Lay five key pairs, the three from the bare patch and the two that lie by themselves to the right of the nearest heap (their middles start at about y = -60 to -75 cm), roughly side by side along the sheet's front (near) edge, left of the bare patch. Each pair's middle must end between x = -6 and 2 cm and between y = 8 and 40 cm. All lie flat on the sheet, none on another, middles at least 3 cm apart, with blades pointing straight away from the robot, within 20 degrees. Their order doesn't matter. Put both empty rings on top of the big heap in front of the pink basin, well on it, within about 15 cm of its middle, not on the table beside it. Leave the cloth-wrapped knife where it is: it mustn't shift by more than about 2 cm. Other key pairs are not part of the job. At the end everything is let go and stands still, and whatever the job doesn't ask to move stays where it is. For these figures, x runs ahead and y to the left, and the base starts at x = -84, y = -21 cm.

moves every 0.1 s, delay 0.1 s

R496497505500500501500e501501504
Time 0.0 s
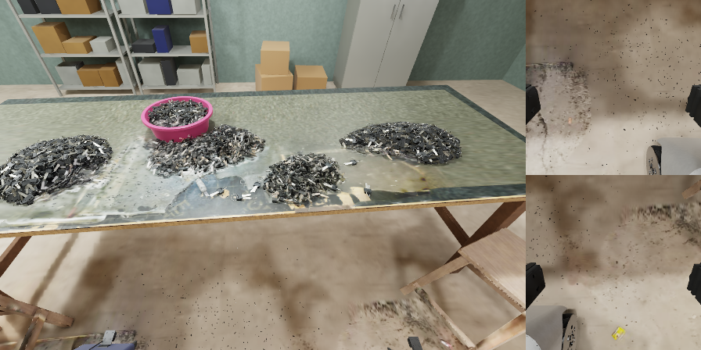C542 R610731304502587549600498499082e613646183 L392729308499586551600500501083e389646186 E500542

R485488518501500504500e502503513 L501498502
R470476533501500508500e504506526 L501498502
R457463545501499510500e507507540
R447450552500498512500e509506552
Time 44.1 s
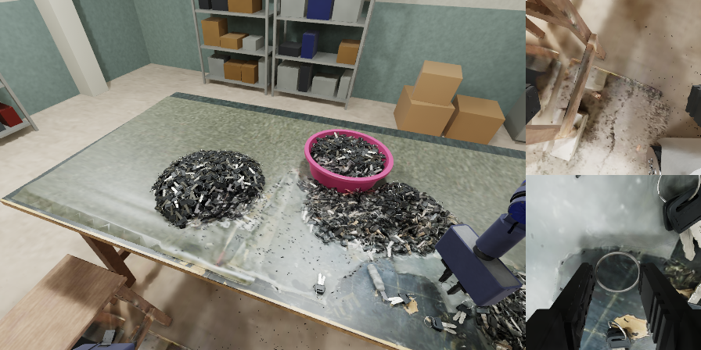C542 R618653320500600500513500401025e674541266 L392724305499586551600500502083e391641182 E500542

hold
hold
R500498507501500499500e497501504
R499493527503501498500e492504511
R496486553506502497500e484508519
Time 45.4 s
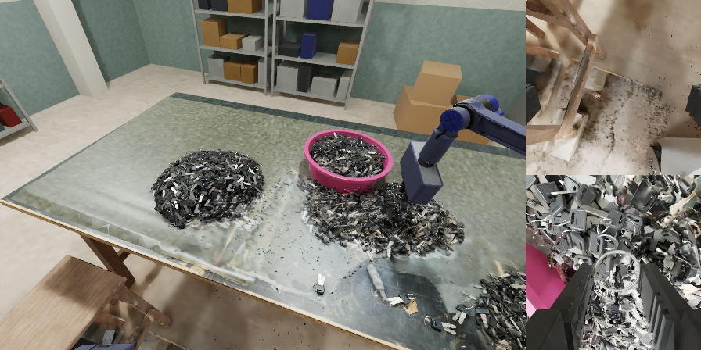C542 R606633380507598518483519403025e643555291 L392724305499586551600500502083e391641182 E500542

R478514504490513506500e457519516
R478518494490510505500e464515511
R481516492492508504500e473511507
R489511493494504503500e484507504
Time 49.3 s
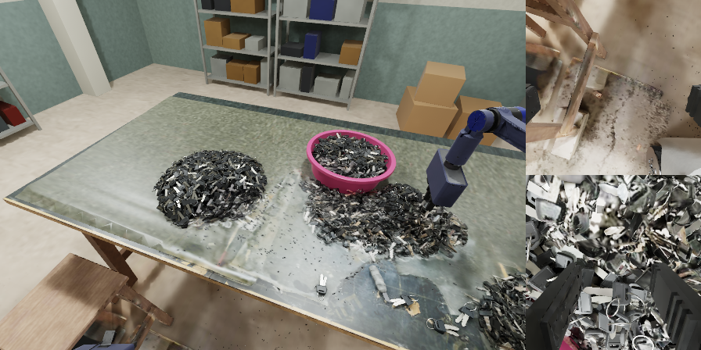C541 R636646379505600502470504405038e646563291 L393729307499586551600500502083e391646185 E500542

R634502442499498498500e568477446
R630505426499499499500e563478438
R620507413498500500500e556479432
R606509403498502502500e546482430
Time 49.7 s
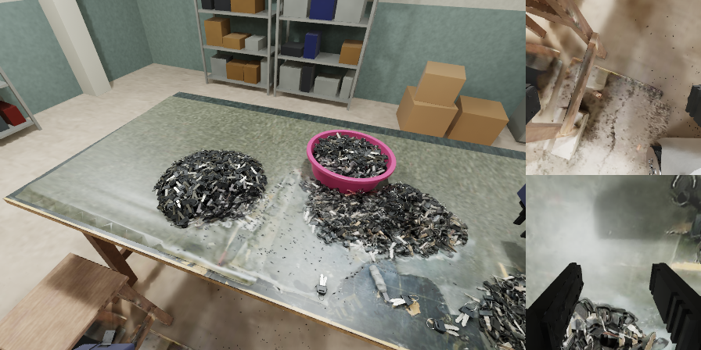C542 R691648353506600501475503403038e674554268 L393729308499586551600500502083e391646185 E500542

R588511401499503503500e538485431
R569512406499504503500e528488437
R550512418499504503500e519492447
R533510438500503503500e512495460
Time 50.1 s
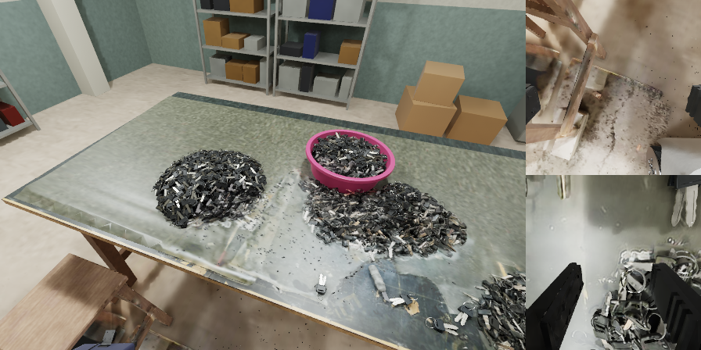C542 R724652309502600499471500404038e686547239 L391728308500586552600500501083e387645186 E500542

R519506462500503502500e506497476
R506502486e502499491
hold
hold
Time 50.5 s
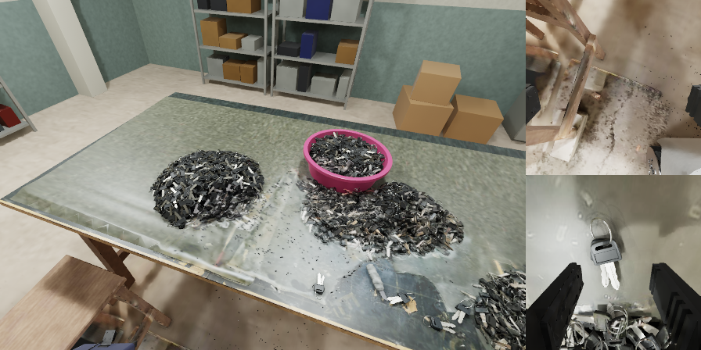C542 R733650297500600499469499405038e692542230 L393724305499586552600500502083e391641182 E500542

hold
hold
R500506502500498500506
R500512503500497500506
R499514504
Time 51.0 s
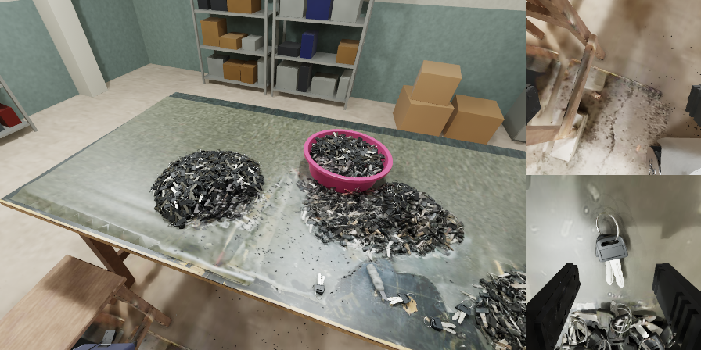C542 R733651298500600500471499404042e692542231 L393724305499586552600500502083e391641182 E500542

R500514504500498500500
R500514504500497500500
R499509503
R499510501
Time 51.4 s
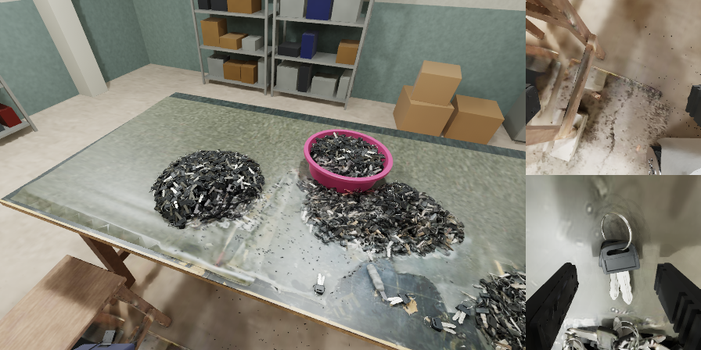C542 R733657299500600500474499403043e691545234 L393724305499586552600500502083e391641182 E500542

R500513500
R500514500
R499510500
R499506500
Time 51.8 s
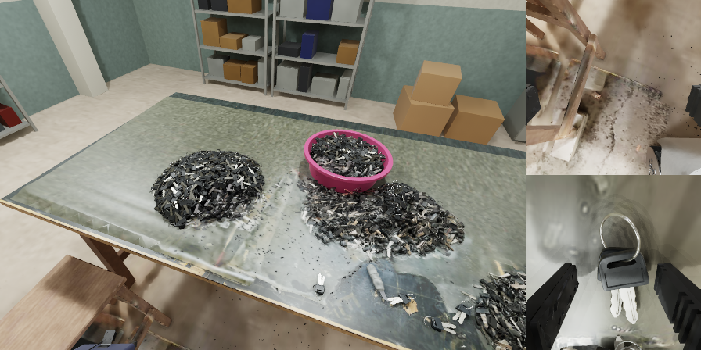C542 R733662299500600500474500403043e691547236 L393724305499586552600500502083e391641182 E500542

R500503500500499500473
R500501500500499500473
R500500501500500500485
R500500501500500500489
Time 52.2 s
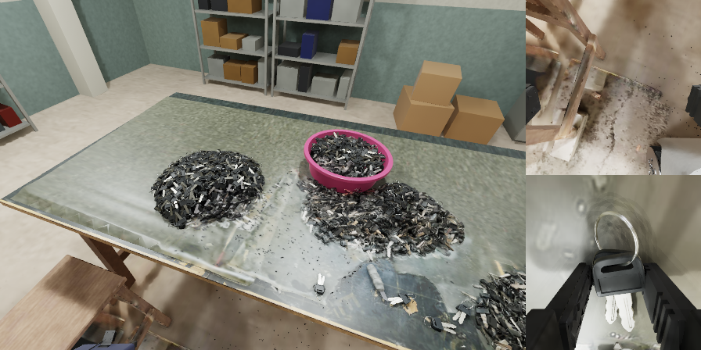C542 R733663299500600500475500403028e690547237 L393724305499586552600500502083e391641182 E500542

R499500500500500500489
R500500500500500500489
R501494501
R500488500
R499486500
R500486501
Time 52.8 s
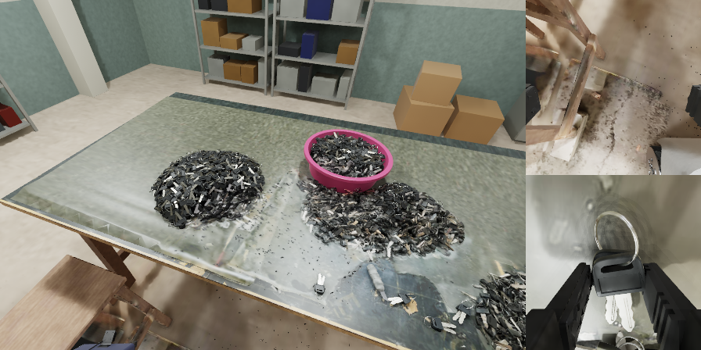C542 R733659300500600500475500403028e691546235 L393724305499586552600500502083e391641182 E500542

R500486501
R500486500
R500489500
R500489500
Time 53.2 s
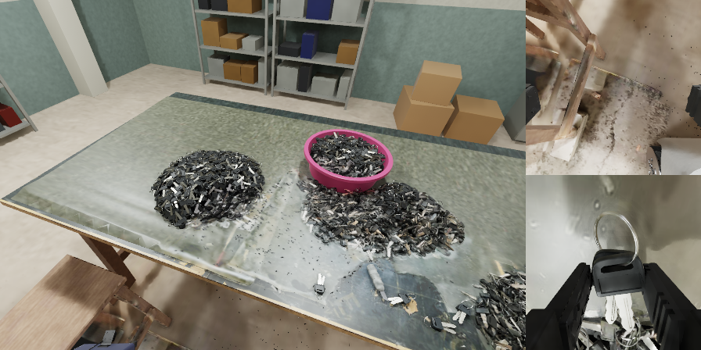C542 R733653300500600500475500403028e691543233 L393724305499586552600500502083e391641182 E500542

R500487500
R500486501
R500486501
R500486500
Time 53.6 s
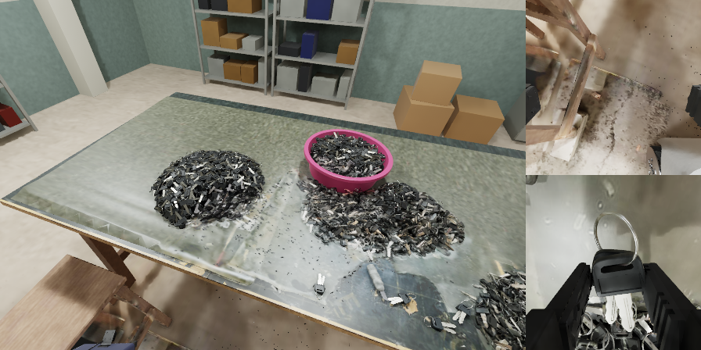C542 R733648300500600500475500403028e692542231 L393724305499586552600500502083e391641182 E500542

R499486500
R500489500
R500495501
hold
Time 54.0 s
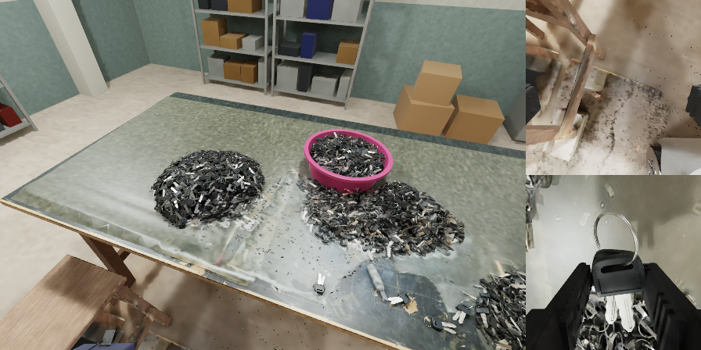C542 R733643300500600500475500403028e692540229 L393724305499586552600500502083e391641182 E500542

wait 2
R499500501e500500502
R496500505500497500490e499500504
R492500510500493500490e498500507
R487500515499489500490e497500510
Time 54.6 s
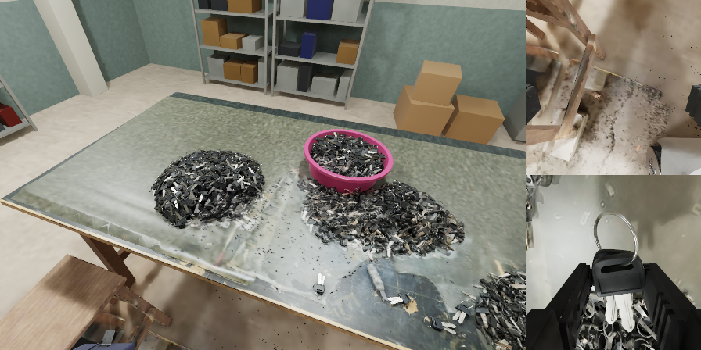C542 R732643301500600500479500402028e692540231 L393724305499586552600500502083e391641182 E500542

R482500519499486500490e497500513
R478500523500483500490e496499515
R474500526500480500490e495499518
R469499529499477500490e493500521
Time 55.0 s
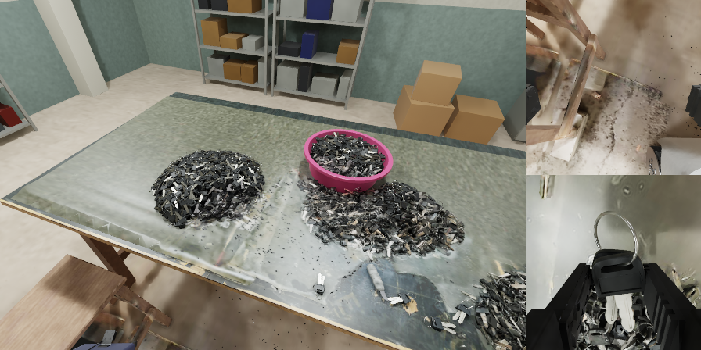C542 R724643309500600499501499400028e690540236 L393724305499586552600500502083e391641182 E500542

R465499532499475500490e492500523
R461500533499473501490e491500525
R456500534499470501490e489500526
R452500534499468500490e488500527
